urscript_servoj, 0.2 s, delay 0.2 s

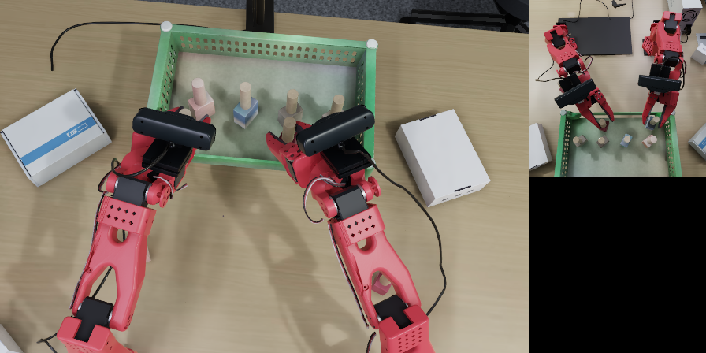R joints -29 30 -53 54 96, 320 -13 183, 75 40 -52, 50 -86 6, 31. L joints 13 9 -25 47 -93, 327 112 193, 84 -18 -52, 26 96 8, 31. Camera 4 7 831, 36 1 -93, 6 -100 2
servoj([-0.5119, 0.5320, -0.9298, 0.9469, 1.6691]) # right
rq_move(187) # right
servoj([0.2221, 0.1507, -0.4300, 0.8186, -1.6279]) # left
rq_move(186) # left

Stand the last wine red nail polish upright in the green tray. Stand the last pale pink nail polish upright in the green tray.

servoj([-0.4913, 0.3967, -0.8962, 1.0095, 1.6727]) # right
rq_move(184) # right
servoj([0.2049, 0.1190, -0.6253, 1.0513, -1.6229]) # left
rq_move(184) # left
